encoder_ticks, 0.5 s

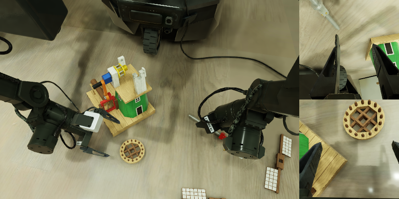R joints 28 116 -82 -17 23 -73, 283 -16 61, -10 76 -65, 98 -4 -21, 97. L joints -5 95 -40 -23 -19 -44, 185 242 105, -25 -40 -88, 71 -70 11, 41. Camera 516 163 642, -56 -14 -82, -25 97 0
2363,3366,1119,1855,2307,1219,97,1986,3126,1594,1787,1828,1547,41

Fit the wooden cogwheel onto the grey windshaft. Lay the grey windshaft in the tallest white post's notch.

2391,3385,1139,1773,2251,1198,98,2069,3163,1579,1782,1746,1521,42
